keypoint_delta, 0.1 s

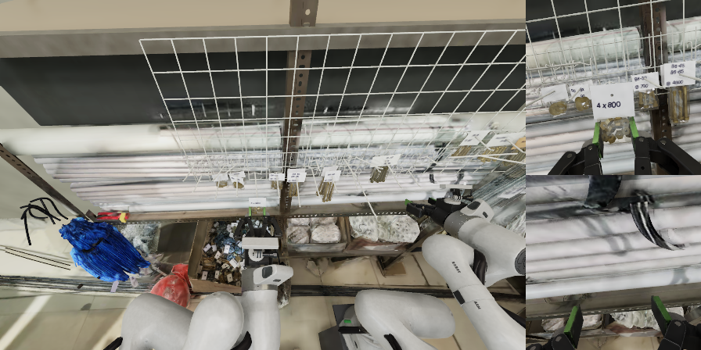R 588 674 449, -3 54 84, 100 -3 5, 88. L -24 537 331, -4 -12 99, 100 0 4, 37. Camera 1370, -1 75 66, 100 1 0

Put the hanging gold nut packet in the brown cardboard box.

L499499494462500498536499501
